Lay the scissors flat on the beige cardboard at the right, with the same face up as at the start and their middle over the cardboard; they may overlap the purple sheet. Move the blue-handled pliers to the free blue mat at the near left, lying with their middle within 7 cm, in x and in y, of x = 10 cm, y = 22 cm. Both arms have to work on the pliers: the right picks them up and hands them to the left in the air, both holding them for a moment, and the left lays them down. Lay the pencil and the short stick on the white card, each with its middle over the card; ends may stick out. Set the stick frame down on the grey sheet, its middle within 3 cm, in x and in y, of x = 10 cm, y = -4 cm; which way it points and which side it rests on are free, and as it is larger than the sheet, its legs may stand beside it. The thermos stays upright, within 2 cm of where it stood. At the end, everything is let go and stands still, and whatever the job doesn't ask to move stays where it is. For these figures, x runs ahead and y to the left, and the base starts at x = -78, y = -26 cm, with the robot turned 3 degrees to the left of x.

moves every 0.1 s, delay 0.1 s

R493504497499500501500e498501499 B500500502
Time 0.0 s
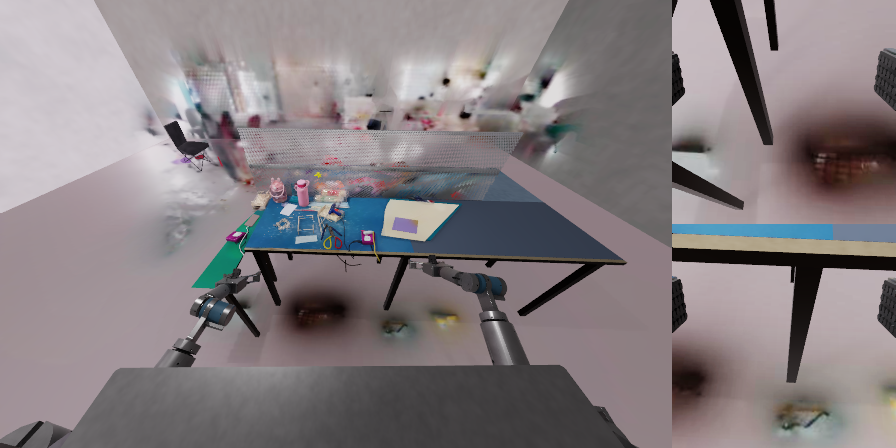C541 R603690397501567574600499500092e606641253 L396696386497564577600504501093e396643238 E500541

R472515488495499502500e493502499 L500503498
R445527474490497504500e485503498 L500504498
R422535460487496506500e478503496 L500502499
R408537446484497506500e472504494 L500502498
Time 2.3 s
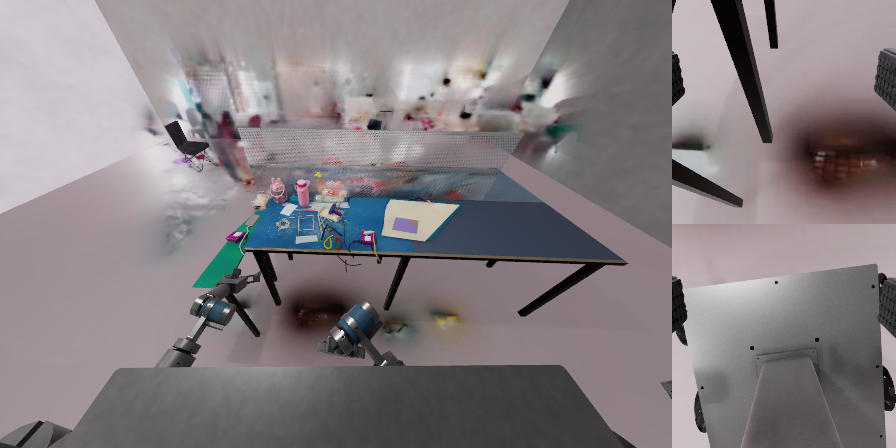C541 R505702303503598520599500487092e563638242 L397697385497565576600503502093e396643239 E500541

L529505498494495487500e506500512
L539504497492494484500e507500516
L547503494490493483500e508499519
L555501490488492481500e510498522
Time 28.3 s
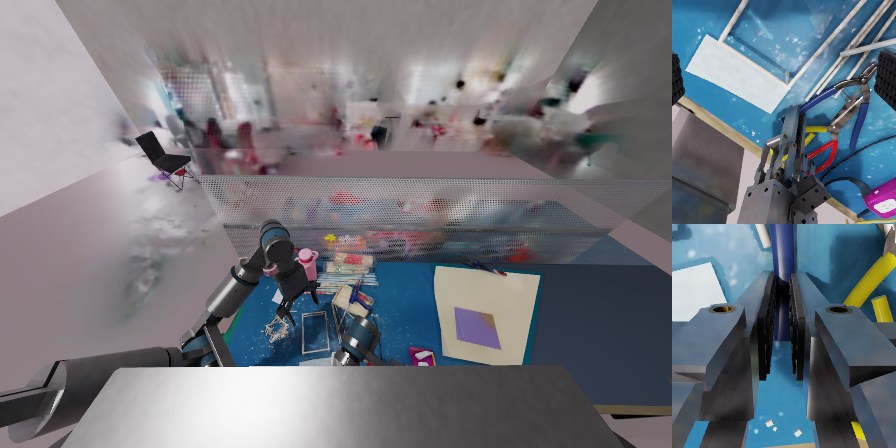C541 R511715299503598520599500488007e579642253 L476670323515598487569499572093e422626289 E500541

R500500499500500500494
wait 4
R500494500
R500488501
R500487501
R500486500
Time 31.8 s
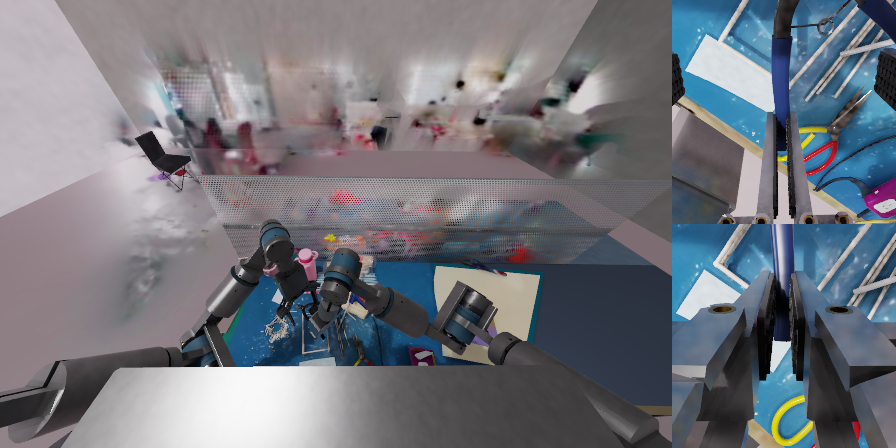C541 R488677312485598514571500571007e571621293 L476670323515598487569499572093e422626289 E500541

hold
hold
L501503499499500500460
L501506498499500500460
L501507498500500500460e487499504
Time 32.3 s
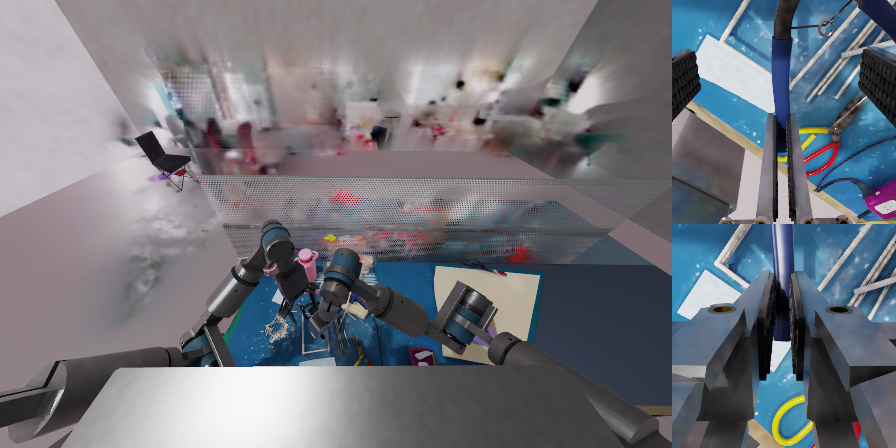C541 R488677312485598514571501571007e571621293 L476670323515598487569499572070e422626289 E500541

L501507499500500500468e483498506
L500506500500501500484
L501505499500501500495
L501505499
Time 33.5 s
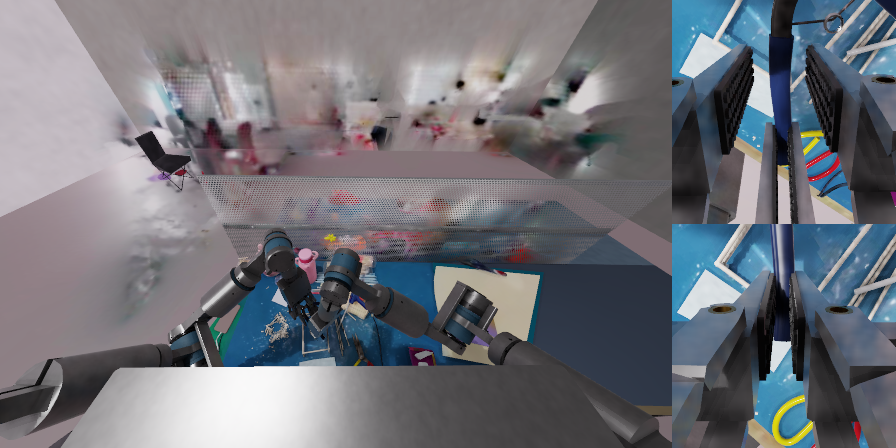C541 R488677312485598514571501571007e571621293 L478676321515598486570499572028e414625291 E500541

L500504499
L500504499
L500502500
hold
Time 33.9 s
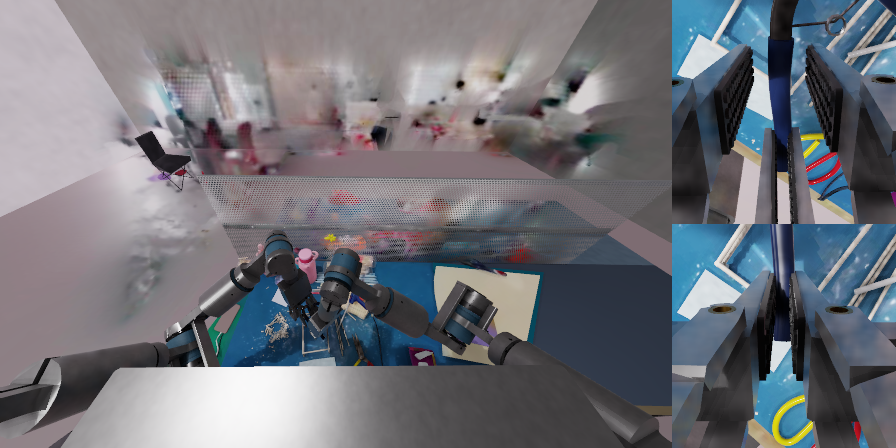C541 R488677312485598514571501571007e571621293 L478678321515598486570499572028e412625292 E500541

hold
hold
L500501500499500500472
L500501500499500500472
L500500500500500500485
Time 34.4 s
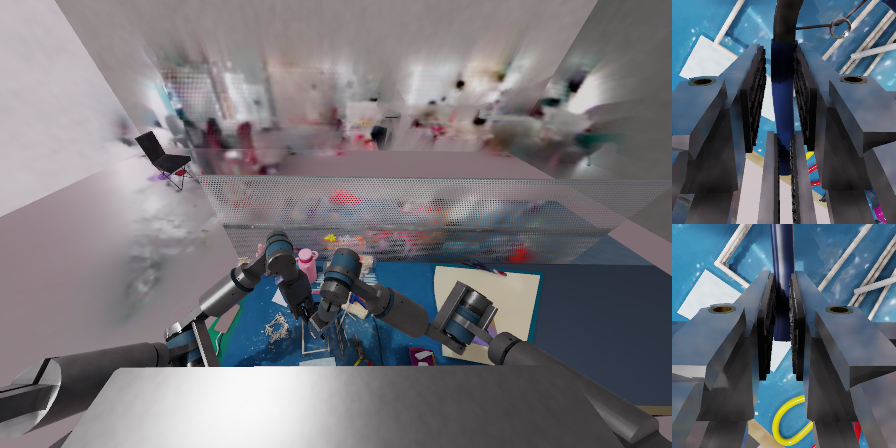C541 R488677312485598514570501571007e571621293 L478678321515598486570500572011e412625292 E500541

L500500500500500500494
L500500500500500500494
L500500500500500500493
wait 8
R499500500500500500528
R500500500500500500528
R500500500500500500522
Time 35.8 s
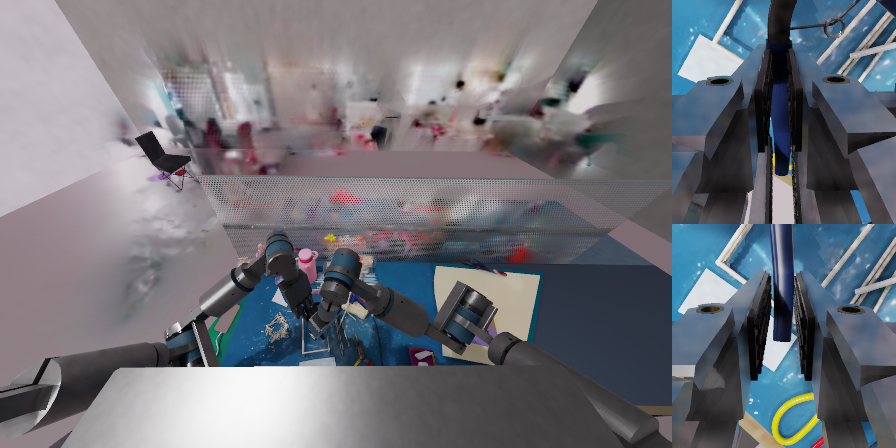C541 R488677312485598514570501571020e571621294 L478678321515598486570500572007e412625292 E500541

R500500500500500500505
hold
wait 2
R500494499
R501488498
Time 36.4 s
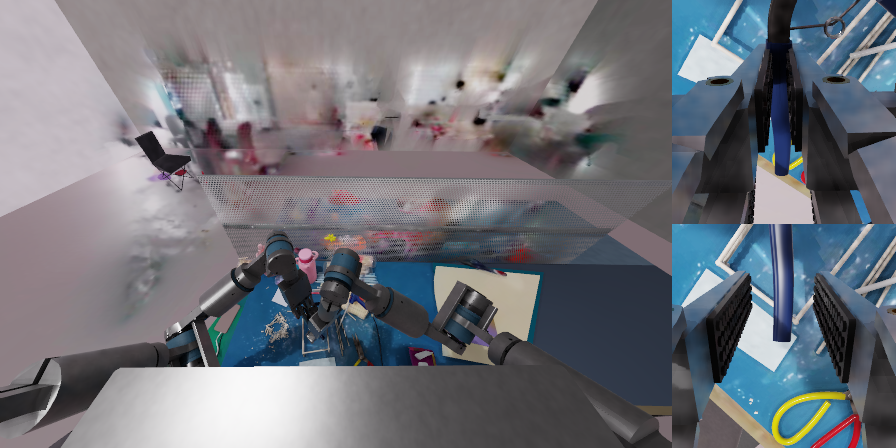C541 R488676312485598514570500571033e571621294 L478678321515598486570500572007e412625292 E500541

R502487499
R502487498
R502486498e494500497
R501490499e494501496
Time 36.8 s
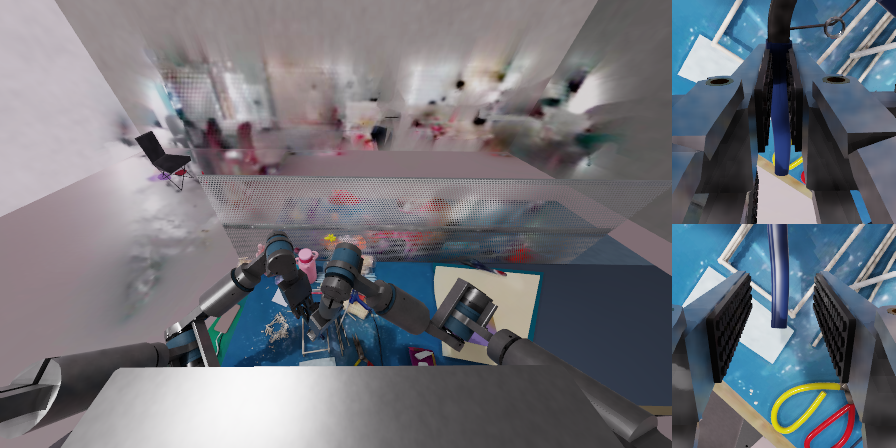C541 R489671312485598514570500571033e570619295 L478678321515598486570500572007e412625292 E500541

R500497499
hold
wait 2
L495504499500501500494e495502498
L482515496500504499493e481507492
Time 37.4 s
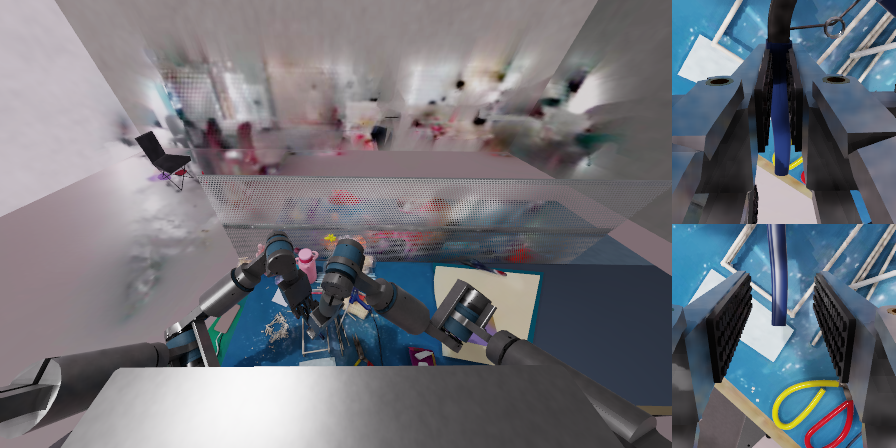C541 R489669312485598514571500571033e569619294 L478678321515598486570500571007e410625291 E500541

L465528492500507499493e465511484
L450537487499509500494e452512477
L439540481499511500494e442510470
L431539475500513500493e435505464
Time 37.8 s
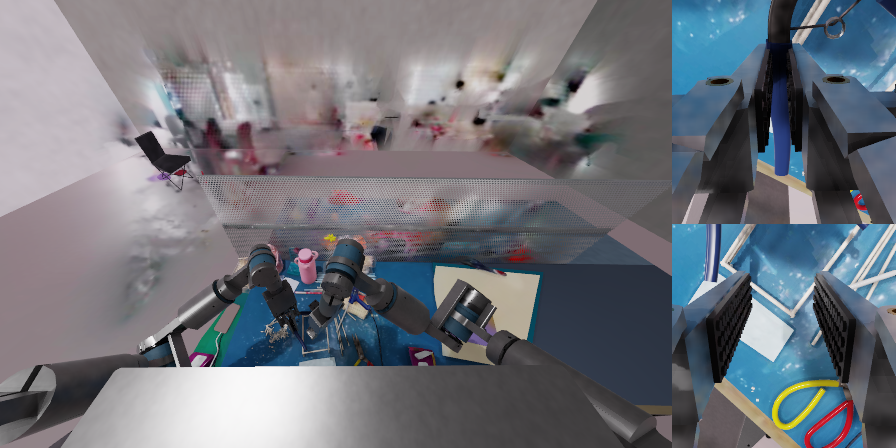C541 R489669312485598514571500571033e569619294 L461691317514598484579499561007e395629283 E500541

L426536470501515500493e433498462
L428530468500516501493e437491462
L435522469500516501494e446485468
L445514472500514501493e454482473
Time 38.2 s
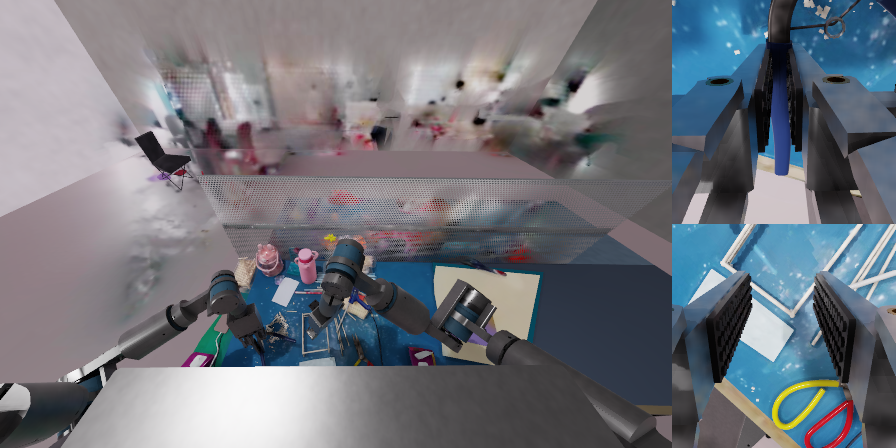C541 R489669312485598514571500571033e569619294 L431705304509598481592499540007e369628268 E500541

L458508478500511501493e467484481
L476504487500507501493e481490489
L491502495e494496497
hold
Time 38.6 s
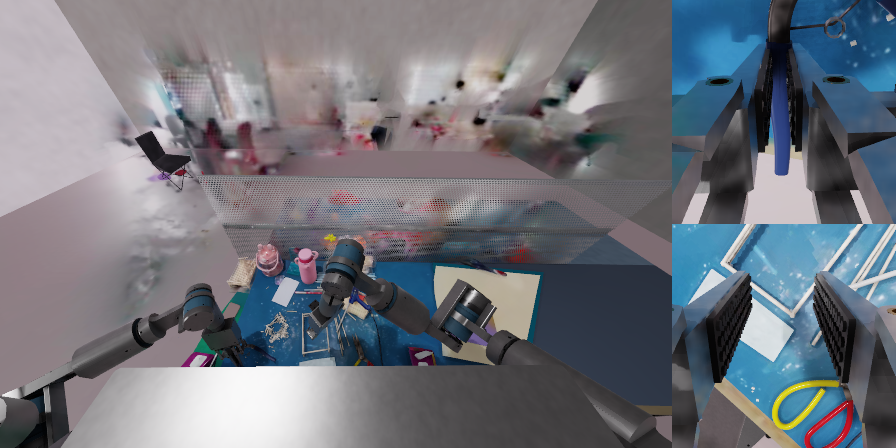C541 R489669312485598514571500571033e569619294 L416708296506598480596500526007e356622260 E500541

hold
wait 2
L500503500
L500506500
L500506500
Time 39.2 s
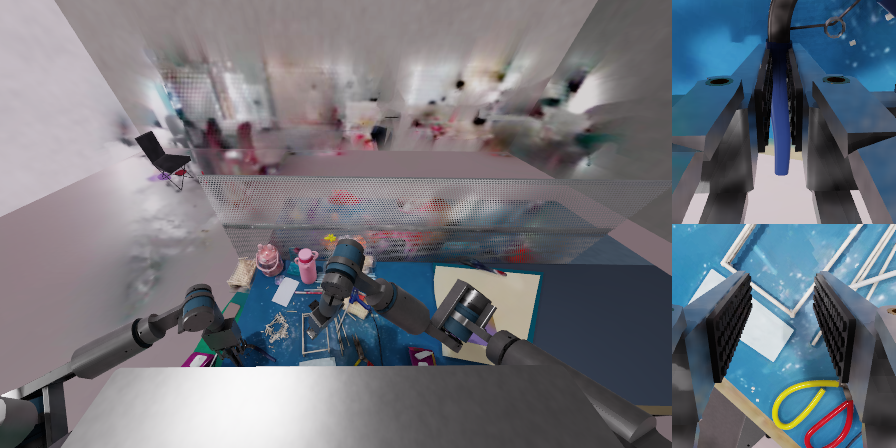C541 R489669312485598514571500571033e569619294 L417708296506598480597499526007e356622260 E500541

L500505500
L500505500
L500505500
L500504500
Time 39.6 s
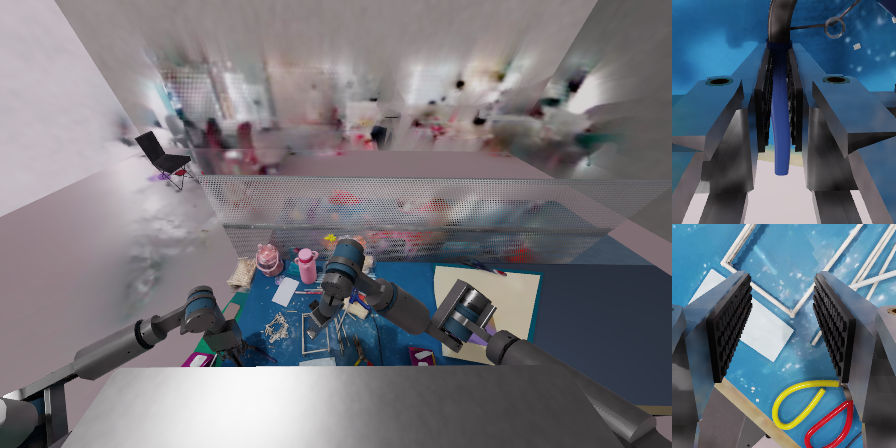C541 R489669312485598514571500571033e569619294 L417711296506598480597499526007e357622259 E500541

L500504500
L500504500
L500504500
L500504500e497497503
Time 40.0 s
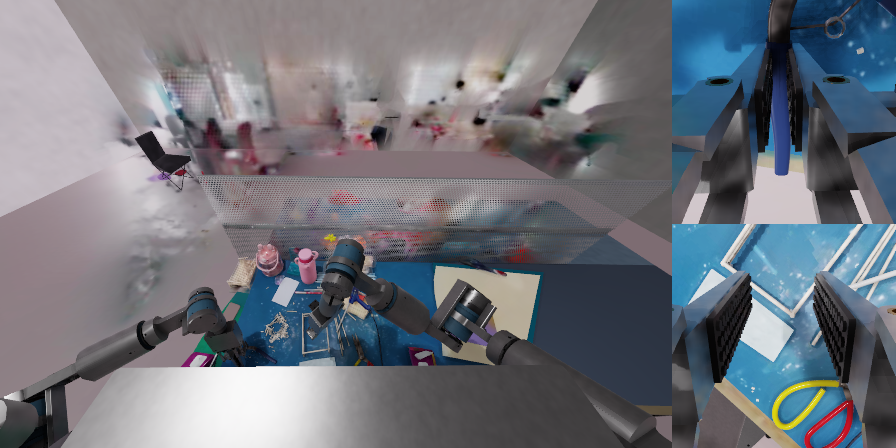C541 R489669312485598514571500571033e569619294 L417712296506598480597499526007e357623259 E500541

L500504500e497497503
L499504500
L500504500
L500504500
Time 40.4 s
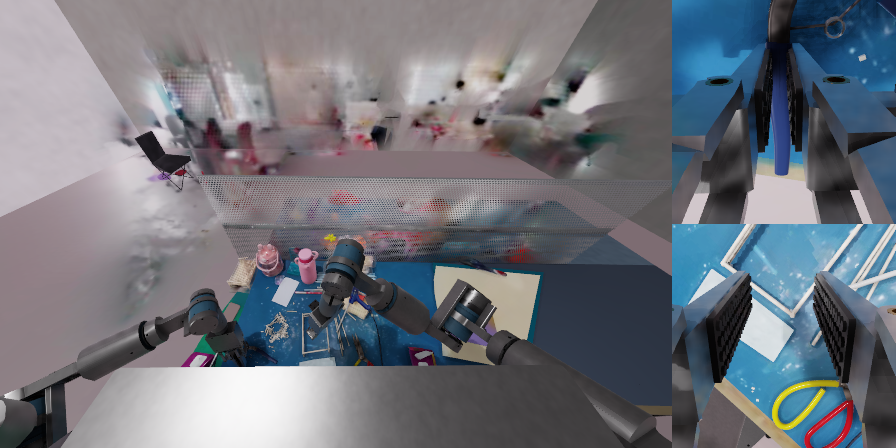C541 R489669312485598514571500571033e569619294 L417714296506598481597499526007e356622260 E500541

L500503500
hold
hold
hold
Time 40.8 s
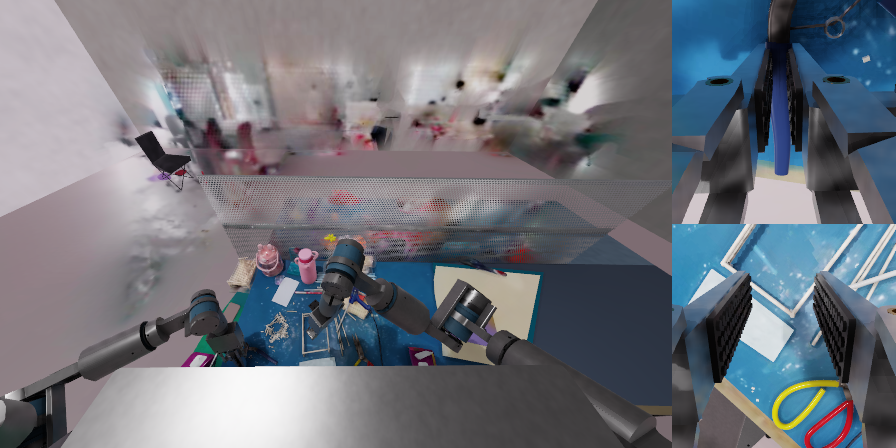C541 R489669312485598514571500571033e569619294 L417715296506598480597499526007e356622260 E500541

hold
L500501500500499500523
L500500500500499500523
L500500500500500500518
hold
